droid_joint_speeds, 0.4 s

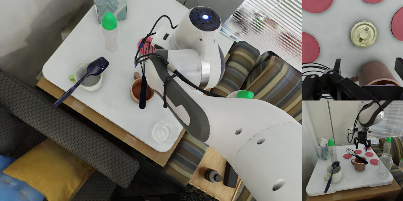R joints -3 47 8 -89 -6 134 -99, 694 44 116, -2 0 -100, -97 -25 2, 85. Camera 456 216 852, 17 -15 -97, -2 -99 14

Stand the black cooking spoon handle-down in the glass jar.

[0.11, -0.10, 0.11, 0.27, 0.00, -0.48, -0.06, 0.59]
